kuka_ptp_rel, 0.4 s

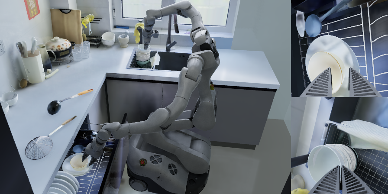R joints 76 -59 -162 -92 -107 65 -15, 365 -607 88, 21 -39 -90, -43 79 -44, 2. L joints 53 60 29 -70 26 -3 -45, 439 514 -217, 47 1 -88, -88 -2 -47, 41. Base. Camera -247 1573 1109, 22 -79 -56, -96 -27 0

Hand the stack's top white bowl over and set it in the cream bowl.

R: PTP_REL {A1 0.19, A2 -0.12, A3 -0.14, A4 -0.15, A5 -0.22, A6 0.02, A7 -0.14}
R: GRIP(0.0)
L: PTP_REL {A1 4.71, A2 4.56, A3 -3.92, A4 -7.66, A5 -3.55, A6 2.60, A7 -1.45}
L: GRIP(42.3)
